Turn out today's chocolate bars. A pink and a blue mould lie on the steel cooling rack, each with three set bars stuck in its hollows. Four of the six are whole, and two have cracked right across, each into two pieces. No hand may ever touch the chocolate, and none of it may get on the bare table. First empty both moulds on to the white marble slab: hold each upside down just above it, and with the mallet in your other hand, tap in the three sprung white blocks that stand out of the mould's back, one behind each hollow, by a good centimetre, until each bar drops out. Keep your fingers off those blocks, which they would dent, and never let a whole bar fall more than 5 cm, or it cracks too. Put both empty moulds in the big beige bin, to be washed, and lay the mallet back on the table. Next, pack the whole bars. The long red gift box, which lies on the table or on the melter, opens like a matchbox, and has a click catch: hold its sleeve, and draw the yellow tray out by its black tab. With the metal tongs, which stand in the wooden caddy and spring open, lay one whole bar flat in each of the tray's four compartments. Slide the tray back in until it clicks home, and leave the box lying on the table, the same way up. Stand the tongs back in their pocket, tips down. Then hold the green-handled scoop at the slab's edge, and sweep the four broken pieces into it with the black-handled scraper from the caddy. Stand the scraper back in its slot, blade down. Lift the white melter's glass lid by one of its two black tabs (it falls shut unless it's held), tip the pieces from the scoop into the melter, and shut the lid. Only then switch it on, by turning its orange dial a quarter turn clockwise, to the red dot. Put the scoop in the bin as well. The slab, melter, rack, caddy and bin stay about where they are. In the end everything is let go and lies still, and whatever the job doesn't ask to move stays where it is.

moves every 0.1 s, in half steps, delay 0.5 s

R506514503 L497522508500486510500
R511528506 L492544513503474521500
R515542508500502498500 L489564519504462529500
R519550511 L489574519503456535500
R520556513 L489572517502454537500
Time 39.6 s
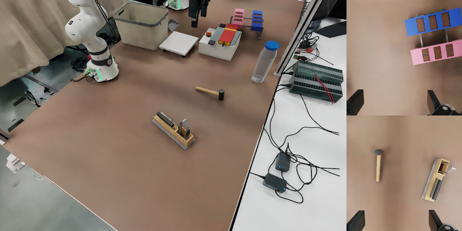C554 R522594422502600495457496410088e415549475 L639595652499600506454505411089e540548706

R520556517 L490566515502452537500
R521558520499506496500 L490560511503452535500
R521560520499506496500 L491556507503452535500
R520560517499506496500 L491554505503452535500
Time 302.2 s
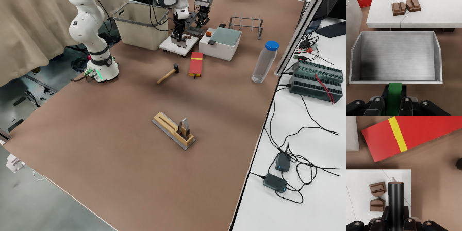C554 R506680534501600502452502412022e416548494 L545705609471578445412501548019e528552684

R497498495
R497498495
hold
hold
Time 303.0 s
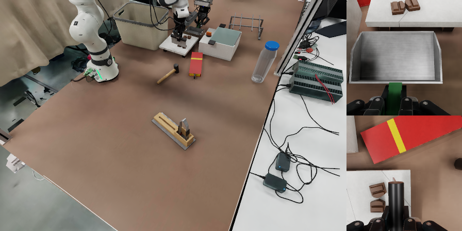C554 R506680534501600500451501413022e416548494 L545705609471578445412501548019e528552684

R506556501494498489490 L479512468
R501556506499500492490 L485516467
R501544508503500494490 L492518472
R503530509505502495490 L497520479
R505522509505502495490 L501520484
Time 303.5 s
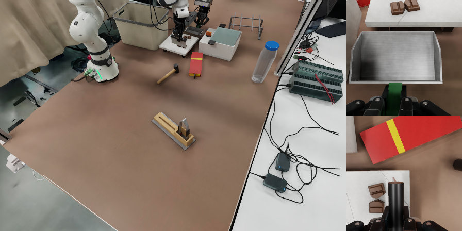C554 R506680533501600499451499413022e416548494 L544705609470578445412501548019e528552684

R506518513505500495490 L502520486
R507516519503500494490 L504518488
R510516524 L504518488
R517516535505502497490 L504518490
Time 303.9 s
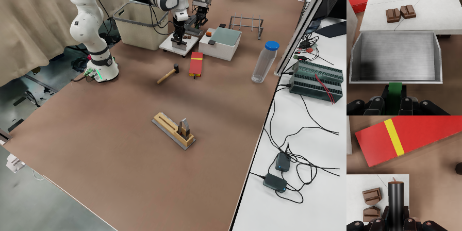C554 R506687533503600495452497412022e420549494 L541704606470578445413501549019e527552683

R521516544507502497490 L502518490
R530516555507502497490 L501516492
R534516564 L501512494
R538516571 L503506496
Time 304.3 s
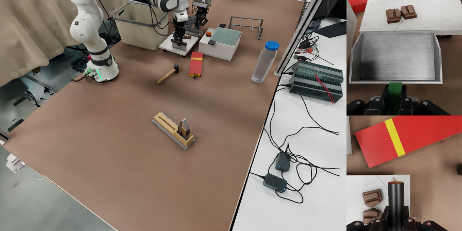C554 R507687534504600495452498412022e421550494 L541705605470578445413501549019e527552682

R539516573 L504502499
R538516571 L504498501
R538516571 L504496503
R538516571 L502496502
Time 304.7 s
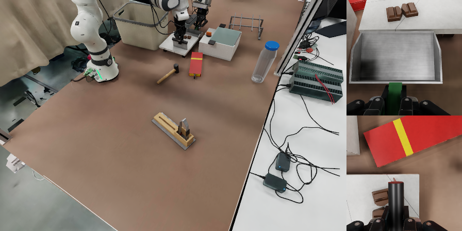C554 R509687538505600496452499412022e423551495 L541707604471579446413501549019e527553681

R538516571 L500496502
R538516571 L498496502
R539516571 L498496502
R539516571 L498496502
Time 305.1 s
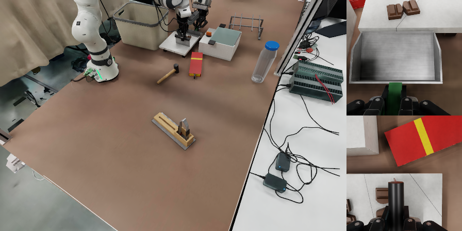C554 R514687548507600497452500412022e428554497 L542708604471579447413501549019e527554679

R539516571 L498496502
R540516569 L498496502
R538516569 L498496502
R536514564 L498496502
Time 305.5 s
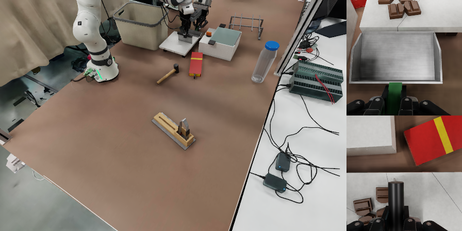C554 R519687557507600497452500412022e434558500 L542708604471579446413501548019e527554680

R533514560 L498496502
R530512551 L498496502
R529510547 L498496502
R528510543 L498496502
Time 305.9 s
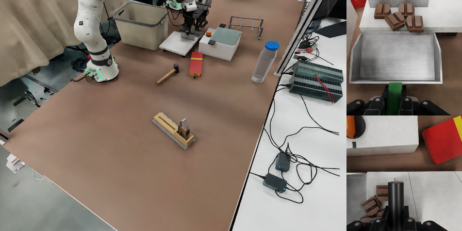C554 R523687566507600497452500412022e438563503 L542708604471579446413501548019e527554680

R526510541
R518488529
R510468516
R499454484500502502490
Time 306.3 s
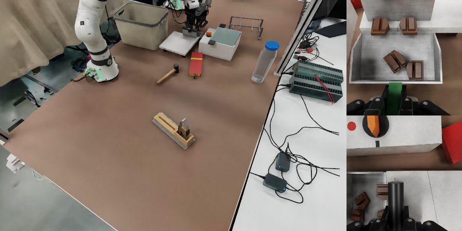C554 R527687574506600497452500412022e442567507 L542707604471579446413501548019e527554680

R487448455499504504490
R477450440499504504490 Le491502495
R468460422501504506490 Le491502495
R455472412503502507490
